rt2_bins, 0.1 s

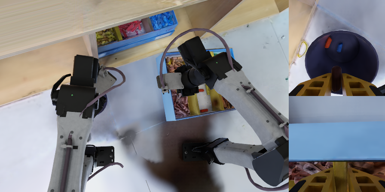R 251 -92 101, -2 8 -100, 99 16 -1, 12. L 201 213 125, 12 -1 -99, -63 -77 -7, 10. Camera 129 157 794, 11 -18 -98, -2 -98 18

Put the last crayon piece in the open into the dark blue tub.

0 128 128 128 128 128 128 255 127 128 125 128 129 128 255
